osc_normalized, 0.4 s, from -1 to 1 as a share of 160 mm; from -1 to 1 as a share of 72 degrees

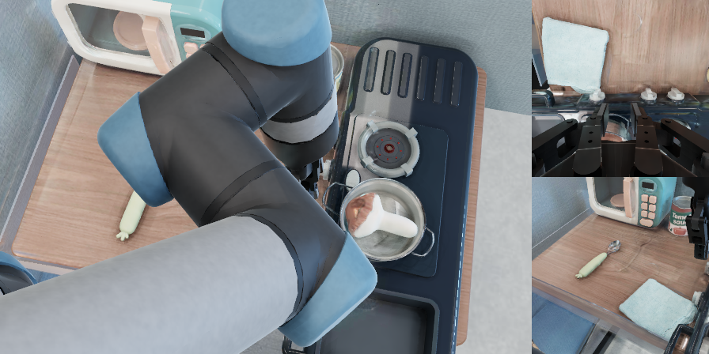R 338 -147 116, -1 -16 -99, 100 -1 -1, 27. Camera 72 -146 758, 37 7 -93, 19 -98 0

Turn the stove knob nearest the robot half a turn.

[0.000, -0.016, -0.039, 0.000, -0.002, -0.003, 0.34]
